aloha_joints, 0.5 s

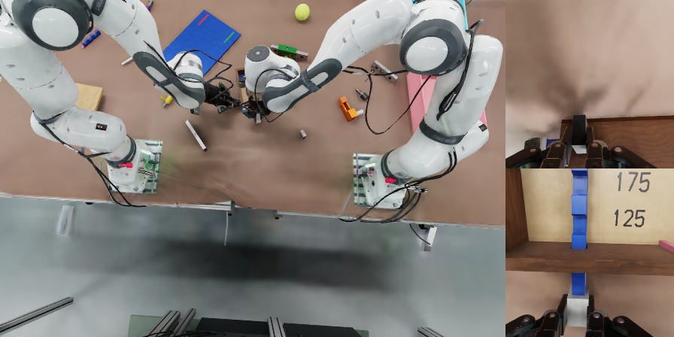R joints 30 36 37 -117 -21 139 65, 197 6 26, -18 -3 -98, 25 -97 -2, 20. L joints -6 19 -42 -146 -145 157 0, 262 113 40, 11 -70 -71, 99 16 0, 15. Camera -246 9 1035, 22 1 -98, 6 -100 0
[-0.108, 0.330, -0.736, -2.551, -2.534, 2.732, -0.006, 0.18, 0.525, 0.621, 0.641, -2.037, -0.361, 2.423, 1.134, 0.24]

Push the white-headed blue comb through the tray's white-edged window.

[-0.108, 0.330, -0.736, -2.551, -2.533, 2.732, -0.006, 0.00, 0.521, 0.648, 0.627, -1.989, -0.367, 2.405, 1.114, 0.00]
